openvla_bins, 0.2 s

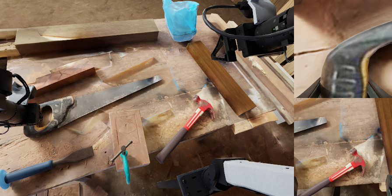R 218 -116 391, -24 6 97, 95 -17 24, 98. L -408 73 542, -18 28 94, 98 -5 20, 45. Camera 567, 13 -50 -85

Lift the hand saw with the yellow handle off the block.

128 128 128 128 128 128 255 128 127 128 129 128 128 157
